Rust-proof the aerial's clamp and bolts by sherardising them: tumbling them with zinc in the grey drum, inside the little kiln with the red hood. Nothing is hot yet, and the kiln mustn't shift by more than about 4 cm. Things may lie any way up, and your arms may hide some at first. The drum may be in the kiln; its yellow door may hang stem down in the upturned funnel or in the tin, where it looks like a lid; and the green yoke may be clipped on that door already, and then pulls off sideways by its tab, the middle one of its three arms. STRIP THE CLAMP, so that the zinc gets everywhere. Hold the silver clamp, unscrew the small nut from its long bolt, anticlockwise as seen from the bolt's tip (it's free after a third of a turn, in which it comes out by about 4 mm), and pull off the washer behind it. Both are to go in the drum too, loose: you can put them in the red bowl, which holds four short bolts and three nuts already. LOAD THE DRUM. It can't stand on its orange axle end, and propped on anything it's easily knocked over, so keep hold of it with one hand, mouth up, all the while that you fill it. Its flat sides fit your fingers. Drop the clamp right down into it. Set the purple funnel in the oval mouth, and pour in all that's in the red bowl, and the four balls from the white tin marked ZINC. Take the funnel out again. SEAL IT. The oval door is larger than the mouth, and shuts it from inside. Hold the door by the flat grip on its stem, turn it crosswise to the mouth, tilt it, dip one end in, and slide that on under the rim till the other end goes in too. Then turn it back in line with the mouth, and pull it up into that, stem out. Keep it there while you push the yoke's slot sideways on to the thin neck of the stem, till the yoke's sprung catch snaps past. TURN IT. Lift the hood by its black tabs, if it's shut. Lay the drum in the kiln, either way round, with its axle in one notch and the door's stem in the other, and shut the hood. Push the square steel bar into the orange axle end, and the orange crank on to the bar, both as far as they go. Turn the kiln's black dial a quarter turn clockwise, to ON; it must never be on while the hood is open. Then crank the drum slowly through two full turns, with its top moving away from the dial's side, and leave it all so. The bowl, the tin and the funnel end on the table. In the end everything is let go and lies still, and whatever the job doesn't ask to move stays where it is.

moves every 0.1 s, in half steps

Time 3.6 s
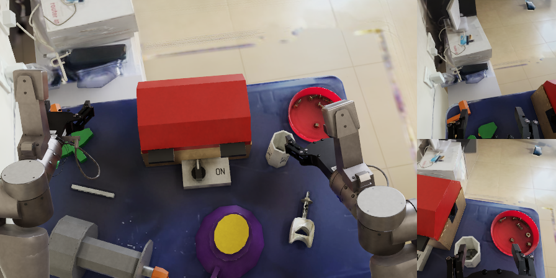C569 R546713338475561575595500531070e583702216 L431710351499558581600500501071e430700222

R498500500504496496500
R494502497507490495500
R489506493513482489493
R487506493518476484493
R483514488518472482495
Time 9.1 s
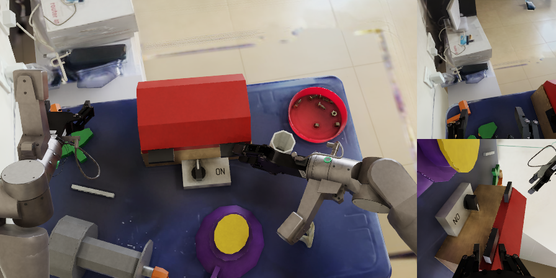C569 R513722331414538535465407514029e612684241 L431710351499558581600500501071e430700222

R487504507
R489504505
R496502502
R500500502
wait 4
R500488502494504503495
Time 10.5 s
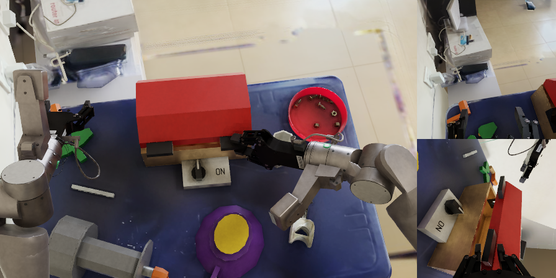C569 R511714334415541534474412540025e611684244 L431710351499558581600500501071e430700222

R497430530477512512494
R496430536477514512494
R496434540477514512493
R496434542477514512500
R495440546475514512500
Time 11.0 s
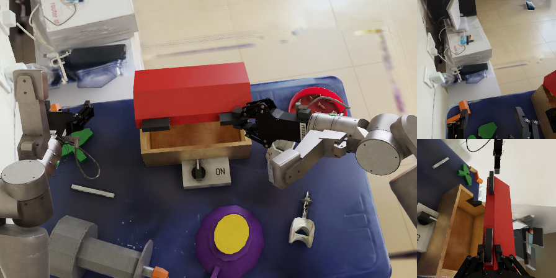C569 R510700342416542533488424564017e608683251 L431710351499558581600500501071e430700222

R495442550475514512500
R494446556477514510500
R494450558477514510500
R494454560475516512500
R496458560475516512500
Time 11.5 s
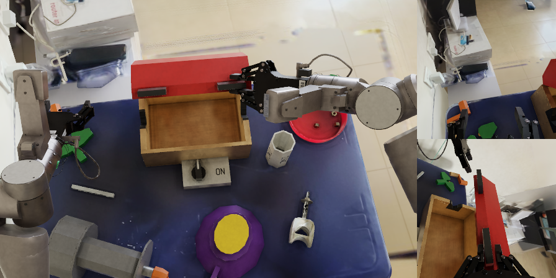C569 R508690354416543533503443582017e600682262 L431710351499558581600500501071e430700222

R496464562475514512505
R496468564475514512505
R494474564475516510505
R494480562473516509500
R492486558473514509500
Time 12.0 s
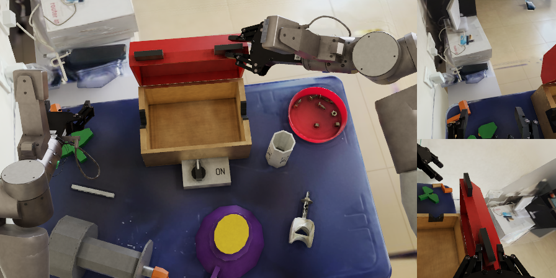C569 R507685370417544534519466592022e590677273 L431710351499558581600500501071e430700222

R493492552477512510500
R495494534485508507500
R495498526487508505500e490478519
R497498526487508505500e492476519
R501500526488506503500
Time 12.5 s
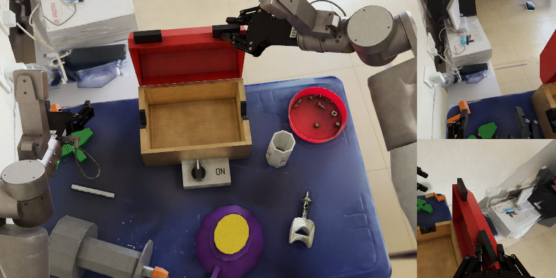C569 R506685378417545534528481594023e585672280 L431710351499558581600500501071e430700222

R500500520492504503500
R496500516494504503505
R497500514492504503505
R499500514492504503500
R499500514494504503500
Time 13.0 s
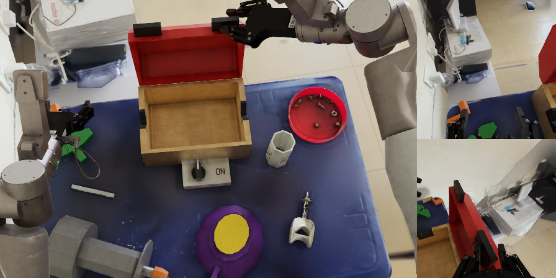C569 R506685382417545533532488594027e582669282 L431710351499558581600500501071e430700222

R499500514492504503500
R499500510494504501500
R500498504
hold
hold
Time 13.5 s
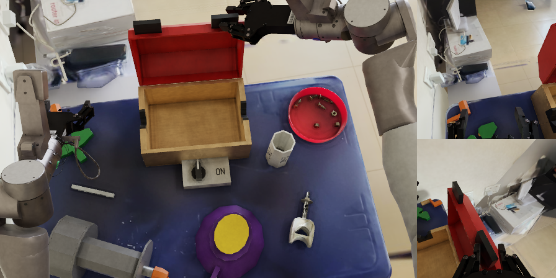C569 R506685384418546534534492594027e580668283 L431710351499558581600500501071e430701221

hold
R504496498502500500507 L515498487502504500500
R508494497500500500507 L529496473504508498500
R523490494500500500508 L544496458506510499500
R531484491 L551496451506512499500
R537482490 L555498447506514499500
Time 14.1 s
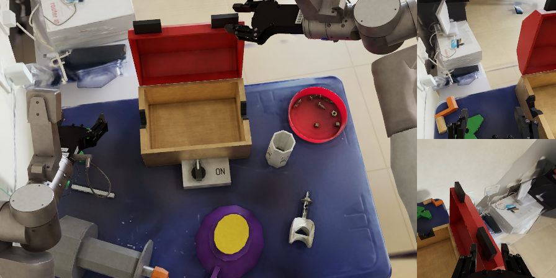C569 R509683382417545533533491594037e584669282 L440708342507554584600499493071e429702212

R525490492 L534500465504508498500
R522496480496504504500 L536502463502508498500
R522498464491506509500e543524468 L547500456506512499500e479494450
R528502459489508511500e548528461 L555502447506514499500e474490441
R523510470492506503500 L534506461502508500500
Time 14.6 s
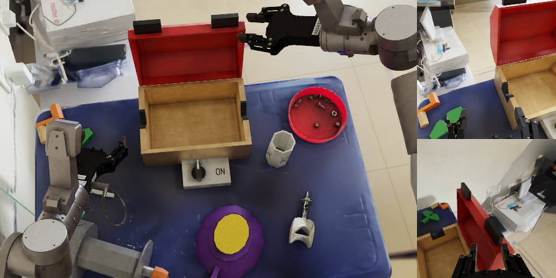C569 R515681375416543534537499593037e591673276 L451708332515550585599498484071e426701200

R515510467491508507500 L538504464504510498500
R512506457489510513500 L547504456506512499500
R515514447487510513500 L554510445504514498500
R512512463489506509500 L538508462502508498500
R510512465489508509500 L538508464504508498500
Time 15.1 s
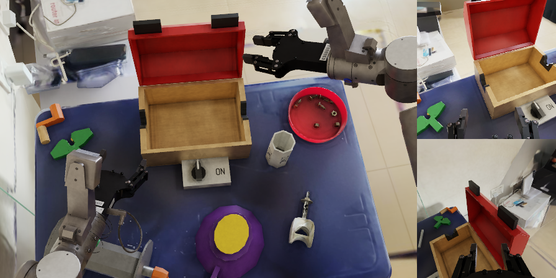C569 R517683365415538537544512589037e596681266 L461708322523545586597498475071e425699190

R512510459487512513500 L547506456506512499500
R513514451485510513500 L556514445504514498500
R511512467491506509500 L536510461504510498500
R509508471491508509500 L538512462502510498500
R510510463487512513500 L545512454504510498500
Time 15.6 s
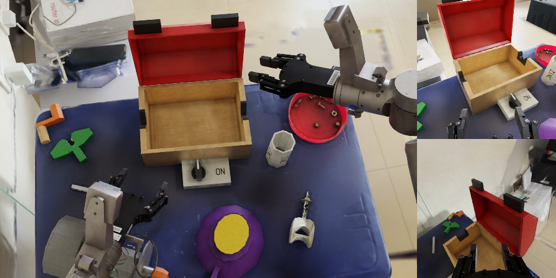C569 R520685356415534540550526583037e597688256 L472710312532540586594498466071e422695180

R509512455484510515500 L556516445506514497500
R507510469489506509500 L538514462502510498500
R507508473491508509500 L538518462502508500500
R507508467486510515500 L547514456506510499500
R508514459484510517500 L556522445504514496500
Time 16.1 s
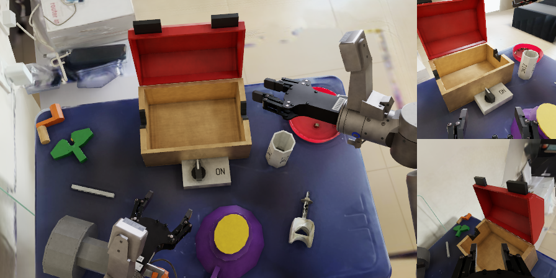C569 R521687347415529543552542575037e594695244 L483712301541534585590499457071e421690172

R507510473491508509500 L536518463502510498500
R507508475489508509500 L536520461500510500500
R509506471487510513500 L545518456504510498500
R510510465484512515500e487516446 L553526447504512496500
R507508475489508511500e500508462 L536522463502508498500
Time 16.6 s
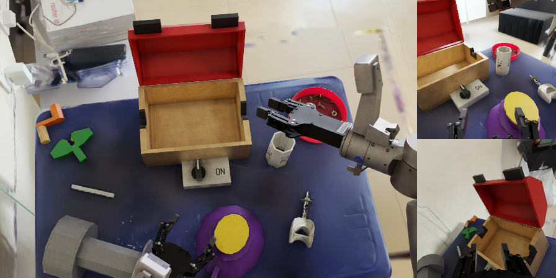C569 R523689340416525548553555565037e590699233 L494716291549530582586499449071e419687168

R506512477491508509500 L534522463502508500500
R509510473487510513500 L542522458506512499500
R507512467484510515500 L551530449504514498500
R506506480491508509500 L534524463502508500500
R509510473487512513500e488504455 L514512483
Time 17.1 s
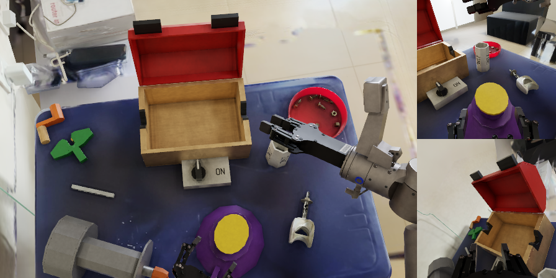C569 R525691334417522552552567554037e584702223 L503721282555526579582501442071e419685166

R512512463478516520500e476504435 L502502496
R512522457474518522500
R512518461476518524500
R512516463478518524500e459496432
R513518467476520524500e466490434
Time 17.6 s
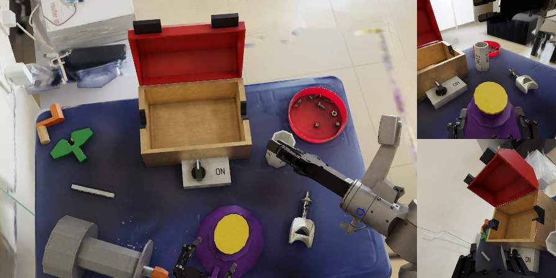C569 R527695324422518561542586530037e574702207 L503721282555526579582501442071e419685166

R511522469474518522500
R511518471476518524500
R510514477478520524500e461484450
R510518479476520522500e475482451
R506522479474516522500
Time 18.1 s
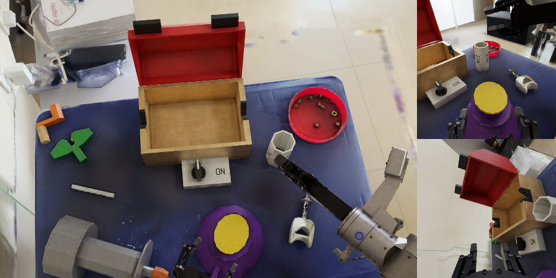C569 R530700318430517569526596503037e563699194 L503721282555526579582501442071e419685166

R506516482476518524500
R509516489478520524500e481482466
R509516493478518522500e503484468
R501516490485506511500
R500508496487508511500
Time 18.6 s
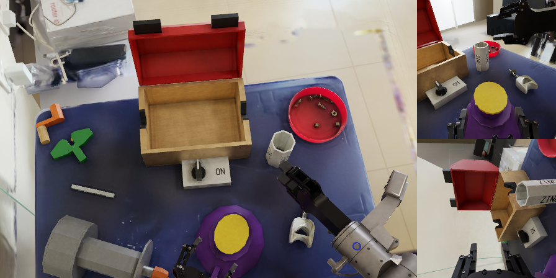C569 R532704316437519575508598483037e558696188 L503721282555526579582501442071e419685166

R504512500482514516500e512492481
R502510500486510515500e530492481
R499514494485508513500
R502516498480512516500
R500510500484510515500e521494488
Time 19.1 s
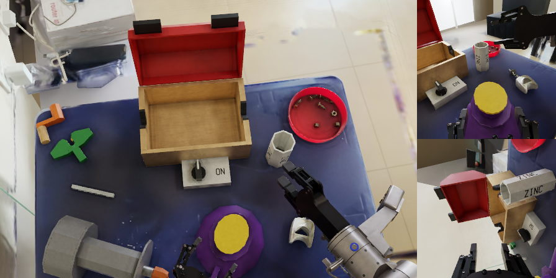C569 R533707317443522579491594468037e558694185 L503721282555526579582501442071e419685166

R500502500495506506500e535496489
R496502496
hold
hold
hold
L503504506
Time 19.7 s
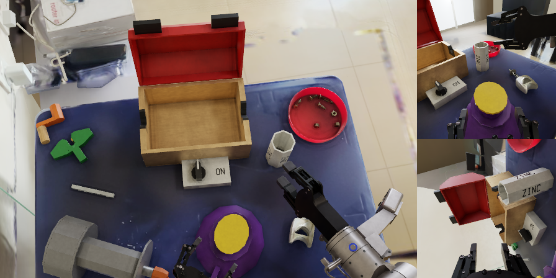C569 R533707316444522580490594467037e562694184 L503721282555526579582501443071e419686166

L509508513498500498500
L516514522
L518514526
L518512524
L511508515
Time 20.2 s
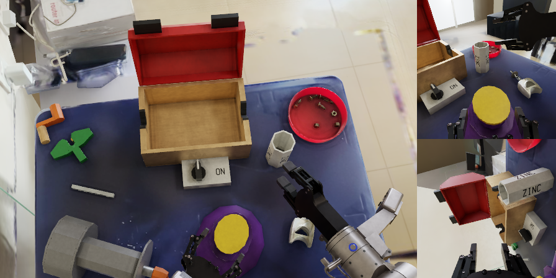C569 R532707316444522580490594467037e562694184 L507724287555526579582500443071e423690170

L509504513
L511502513
L511500513
L509502513
L509502513
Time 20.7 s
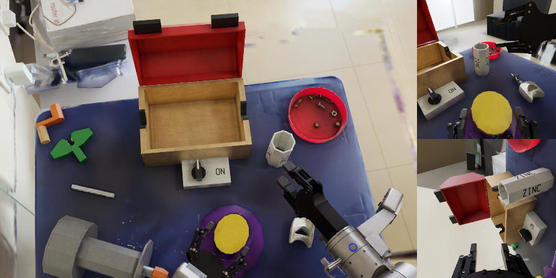C569 R532707316444522580490594467037e562694184 L509724290555526579582500443071e426692172

L509502513
L507500509
L504502504500502500476
L502502502500502500476
L500502502500500500484
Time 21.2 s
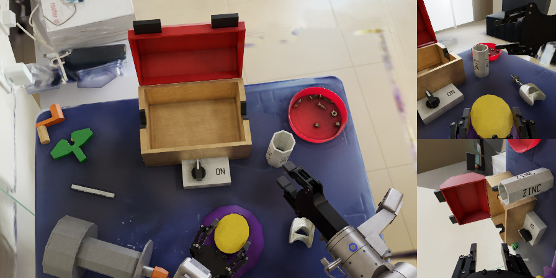C569 R532707316444522580490594467037e562694184 L510724292556526579582500442063e427694174

L500502500500500500484
L500502500500500502484
hold
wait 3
R500500498500498502500 L500490500
R498502498 L500478500
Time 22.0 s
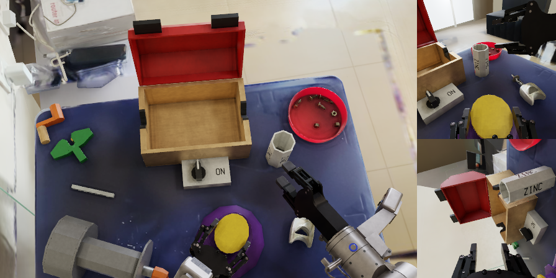C569 R532706316443521579489594467037e563694184 L510723292555527579582500442063e427694174

R502504500e548498499 L500452500
R502504500e562498498 L500434500
R496506496 L500424502
R496504498 L498422502
Re546494503 L490432519497498490490
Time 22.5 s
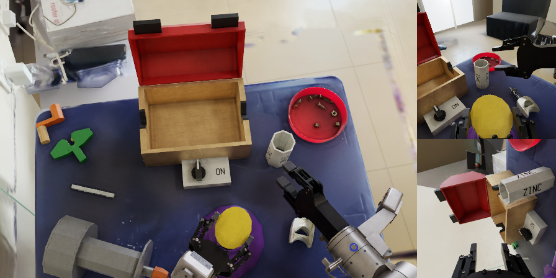C569 R533706317443521580489594467037e571693183 L510708292556528578582499442063e427694174

Re558494502 L485440535492494481490
R497506494 L472458556490490475490
R498502498 L469468565489488469490
Re528496503 L475486546494492483490
Re532494505 L478488540492492483490
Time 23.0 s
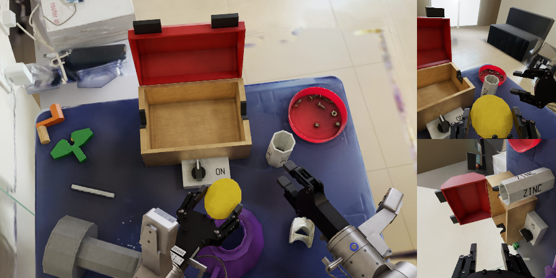C569 R533707316443521579489594467037e580692184 L505701303556524580583476449063e434698178

R498502496 L475488550485490472490
L466484559485488468490
L464486555487488469490
L467492549485488470490
Re518498504 L469494545485488470490
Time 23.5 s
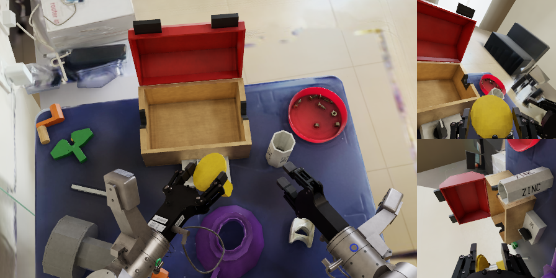C569 R533707316443521579489594467037e582692184 L499699315555521581576447463063e446702184

Re520498504 L468494541485486468490e524508524
L468498537485486468490e514506523
L469502531485488470490
L471502527483488470490
R486500499 L470504523483488470490e513502513
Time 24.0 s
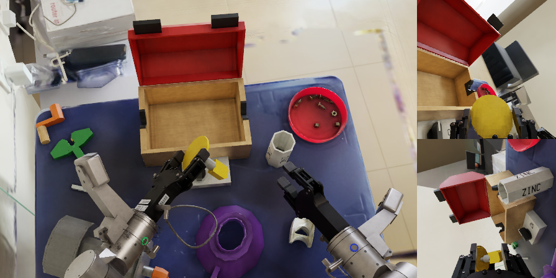C569 R532707316443522579489594467037e584691184 L492699323552519583559422481063e453703188

R472500497 L472506519485488468490e499502510
R448498493 L472512515486488475490
R433498491 L477512510486488475490
R440496492e493506505 L483506506490492479490e490500499
R440496492e499506510 L482512502490492481490e472500497
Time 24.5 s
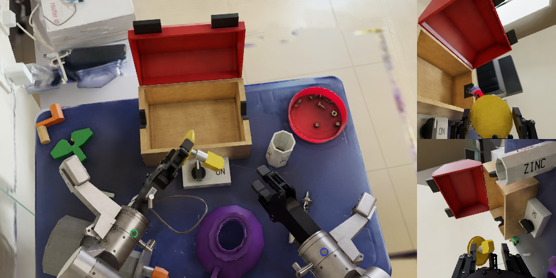C569 R520707314443522579489594467037e580692184 L487701326549517586540408496063e454703189

R433498489 L482516500488492481490
R435496490 L486514499490494481490
R442498492 L484512496492494483490e481498492
R450500493e500510516 L486512497491494485490e465498490
R456500494e510510519 L490514495493496489490
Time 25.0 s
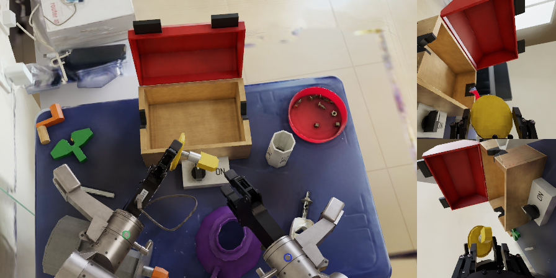C569 R506707312443521579489594467037e577694186 L484704325547517587525403505063e451703187

R464502494 L494508495495496491490
R472502497 L490508497495496491490e471498493
R478500498 L492504497497496492490e458498496
R488500499e515506516 L492510495495496493490
R496502502e524504518 L495510493493496489490
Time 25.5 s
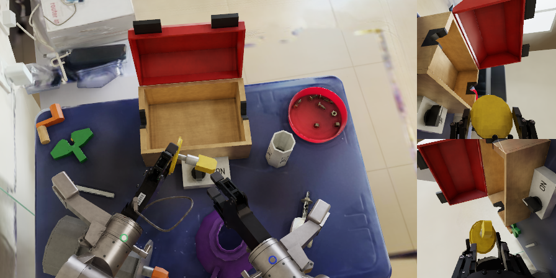C569 R500707311443521579489594467037e578695189 L482706324546518587517402511063e446703186

L490510495493496487490e485496492
L486510495493494487490e479496492
L488512495493496489490
L496506496497498494490
Re509502507 L496502500
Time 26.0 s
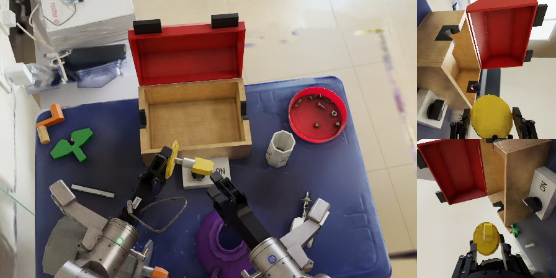C569 R500707311443521579489594467037e580696190 L481708323545518588508402516063e445702184

Re510500505
hold
hold
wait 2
R495502508
R492504515498500500500
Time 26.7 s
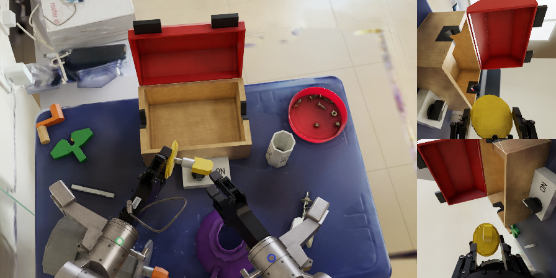C569 R500708312443522579489594467037e580696192 L480708323544518588508402516063e445702184

R487506525
R483504530
R483504526
R490502517e503510526
R491502513e510508525
